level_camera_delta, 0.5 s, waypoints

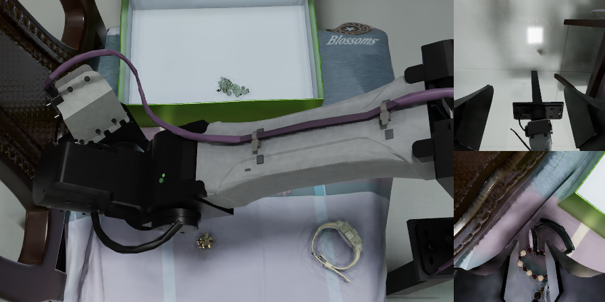R -143 635 233, -45 65 62, 80 -2 60, 31. L -500 398 366, -1 89 45, 100 -2 5, 87. Camera 698, 0 93 36, 100 0 0

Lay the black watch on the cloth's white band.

R500528506499502500499 L500500500
